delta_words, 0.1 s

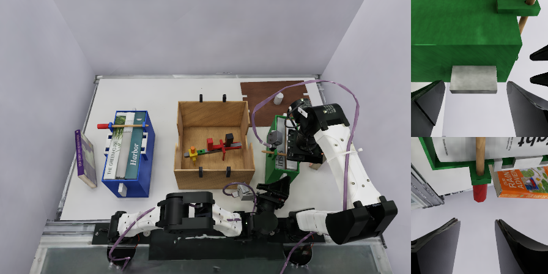R 349 720 368, 19 97 13, 16 -16 97, 41. L 271 832 309, 33 0 94, 0 -100 0, 78. Camera 944, 0 86 51, 100 0 0

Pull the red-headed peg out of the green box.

R close 1 L right 2 away 5 close 5
